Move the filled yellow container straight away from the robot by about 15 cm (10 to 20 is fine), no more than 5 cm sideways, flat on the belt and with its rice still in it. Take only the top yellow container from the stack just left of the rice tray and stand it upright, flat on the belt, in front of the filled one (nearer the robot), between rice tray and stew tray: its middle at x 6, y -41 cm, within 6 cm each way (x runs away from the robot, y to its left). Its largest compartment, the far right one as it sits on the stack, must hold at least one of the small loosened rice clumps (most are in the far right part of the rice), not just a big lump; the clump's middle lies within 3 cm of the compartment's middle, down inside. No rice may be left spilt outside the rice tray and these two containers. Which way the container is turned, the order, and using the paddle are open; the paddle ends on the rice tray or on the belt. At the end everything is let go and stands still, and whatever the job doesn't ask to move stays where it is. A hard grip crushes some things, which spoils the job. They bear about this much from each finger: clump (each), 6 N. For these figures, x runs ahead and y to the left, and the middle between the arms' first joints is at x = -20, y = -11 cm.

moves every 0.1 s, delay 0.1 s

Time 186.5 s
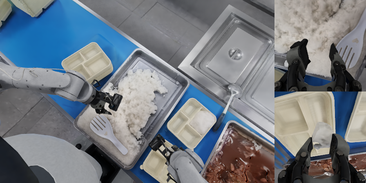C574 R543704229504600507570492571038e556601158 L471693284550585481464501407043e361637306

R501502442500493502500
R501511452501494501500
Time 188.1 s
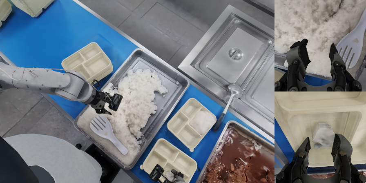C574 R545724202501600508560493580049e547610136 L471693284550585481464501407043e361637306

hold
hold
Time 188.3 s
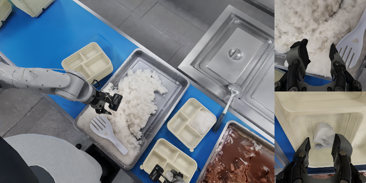C574 R545724202501600508560493580049e547610136 L471693284550585481464501407043e361637306

R500491500
R500481500
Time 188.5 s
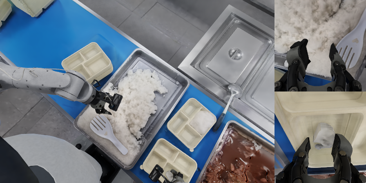C574 R544723202500600507559494580049e546611135 L471693284550585481464501407043e361637306

R502470503
R503465504
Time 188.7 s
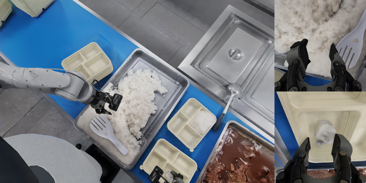C574 R544719201500600506559495581049e544612131 L471693284550585481464501407043e361637306

R503459505
R503455505e483501483
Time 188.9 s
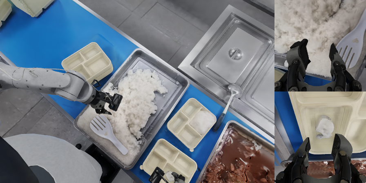C574 R544712201500600506559495581049e539613127 L471693284550585481464501407043e361637306

R504462505e489497489
R502472500
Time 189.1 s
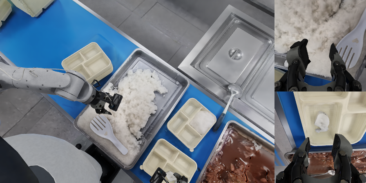C574 R544703202500600508559494580049e536614123 L471693284550585481464501407043e361637306

R501485500
R502494501
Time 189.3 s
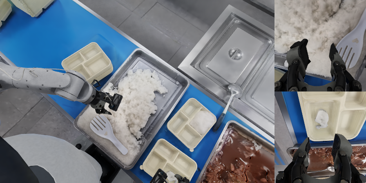C574 R544699202500600507559494580049e534614122 L471693284550585481464501407043e361637306

R502498501
R502499501
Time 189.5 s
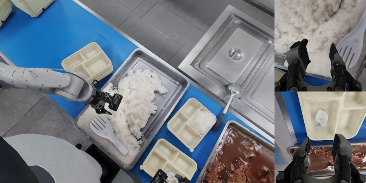C574 R544698202500600508559494580049e534614122 L471693284550585481464501407043e361637306

R502499501
R502499501
R502499501
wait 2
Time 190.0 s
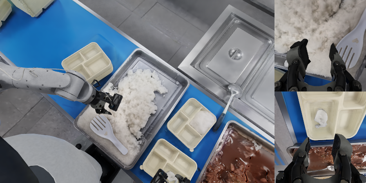C574 R544698202500600508559493580049e534614122 L471693284550585481464501407043e361637306

hold
hold
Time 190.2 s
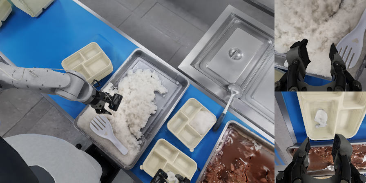C574 R544698202501600508559493580049e534614122 L471693284550585481464501407043e361637306

hold
hold
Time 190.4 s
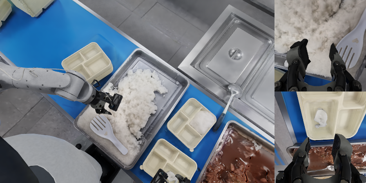C574 R544698202501600508559493580049e534614122 L471693284550585481464501407043e361637306

hold
hold
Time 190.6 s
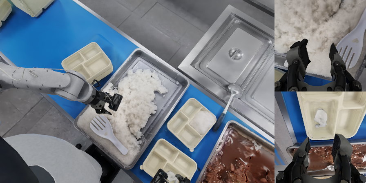C574 R544698202501600508559493580049e534614122 L471693284550585481464501407043e361637306

hold
hold
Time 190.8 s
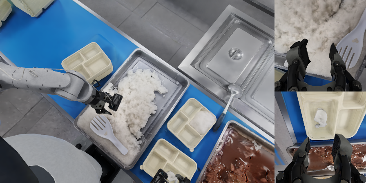C574 R544698202501600508559493580049e534614122 L471693284550585481464501407043e361637306

hold
hold
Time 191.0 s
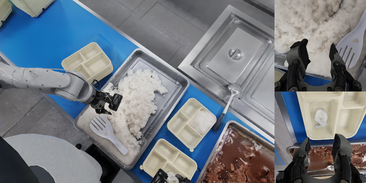C574 R544698202501600508559493580049e534614122 L471693284550585481464501407043e361637306

done
